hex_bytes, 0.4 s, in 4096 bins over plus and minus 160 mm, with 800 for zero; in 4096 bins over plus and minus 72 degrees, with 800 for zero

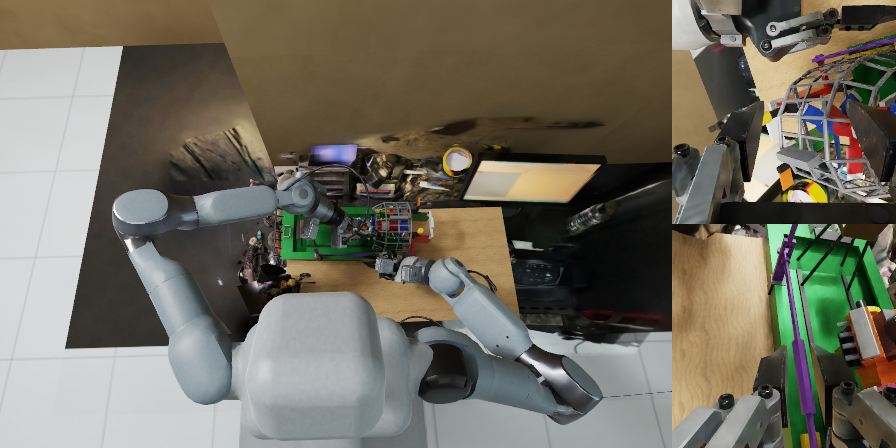R 82 1163 233, -70 65 29, 9 -33 94, 16. L 102 1055 284, 73 65 -19, -61 75 26, 53. Camera 1460, -1 96 29, 100 1 0

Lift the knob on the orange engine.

5BA7DF58E76F7B7892D3FCD18F07D771B84BAF6762
